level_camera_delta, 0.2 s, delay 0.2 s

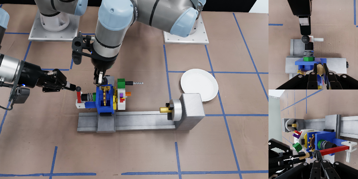R -186 586 332, 82 58 4, -58 82 -3, 0. L -103 586 368, -26 97 -2, -5 1 100, 15. Camera 792, 5 87 49, 100 -5 0

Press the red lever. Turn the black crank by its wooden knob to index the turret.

R508500501500500500500 L500500500500500500485
